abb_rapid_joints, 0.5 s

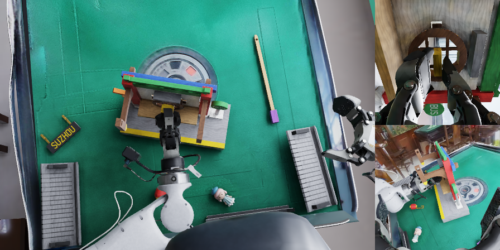R joints -25 15 -1 -116 -24 -48 -34, 323 -263 337, 47 88 1, 85 -45 -27, 120. L joints 70 -70 -20 -92 -16 -14 65, 425 55 156, 100 -3 2, -2 0 100, 10. Camera 216 33 1147, 17 -2 -98, -13 -99 0
T_ROB_R: MoveAbsJ [-25.5,15.2,-0.6,-115.8,-23.7,-48.4,-33.6], vmax, fine, tool0;
T_ROB_R: g_MoveTo 120.2;
T_ROB_L: MoveAbsJ [70.2,-69.9,-19.9,-92.4,-16.2,-14.4,65.1], vmax, fine, tool0;
T_ROB_L: g_MoveTo 9.6;

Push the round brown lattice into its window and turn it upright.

T_ROB_R: g_MoveTo 120.6;
T_ROB_L: MoveAbsJ [70.4,-69.7,-19.7,-92.1,-15.4,-14.7,65.4], vmax, fine, tool0;
T_ROB_L: g_MoveTo 0.0;
